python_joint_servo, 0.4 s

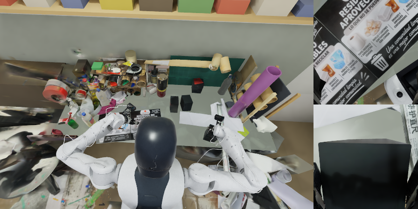R joints -27 2 21 -107 5 34 43, 419 -497 131, 48 -15 -87, -31 -95 0, 112. L joints 37 -25 -42 -122 16 13 -60, 439 191 219, 50 -35 -79, -57 -82 0, 119. Camera -101 -22 1281, 54 2 -84, 5 -100 1
right.servo_j([-0.474, 0.031, 0.365, -1.871, 0.095, 0.601, 0.744])
right.gripper.move(0.112)
left.servo_j([0.641, -0.430, -0.740, -2.135, 0.274, 0.232, -1.050])
left.gripper.move(0.119)

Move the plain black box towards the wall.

right.servo_j([-0.453, 0.042, 0.384, -1.887, 0.086, 0.609, 0.792])
right.gripper.move(0.071)
left.gripper.move(0.120)
